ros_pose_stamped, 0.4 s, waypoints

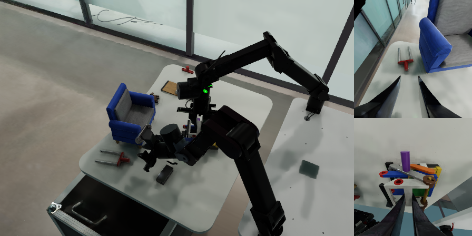R 361 31 89, -7 16 -98, -92 -38 0, 14. L 499 224 77, 85 8 -52, 8 -100 -2, 36. Camera 58 757 1024, 32 -58 -75, -88 -48 0
right_pose: {position: {x: 0.3614, y: 0.0314, z: 0.0887}, orientation: {x: -0.827, y: 0.555, z: 0.074, w: 0.049}}
right_gripper: {position: 0.0137}
left_pose: {position: {x: 0.4994, y: 0.2240, z: 0.0767}, orientation: {x: -0.870, y: -0.028, z: -0.491, w: 0.028}}
left_gripper: {position: 0.0359}

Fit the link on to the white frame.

right_pose: {position: {x: 0.3614, y: 0.0314, z: 0.0887}, orientation: {x: -0.827, y: 0.554, z: 0.075, w: 0.050}}
right_gripper: {position: 0.0000}
left_pose: {position: {x: 0.5345, y: 0.2370, z: 0.0310}, orientation: {x: -0.868, y: -0.124, z: -0.477, w: 0.063}}
left_gripper: {position: 0.0367}
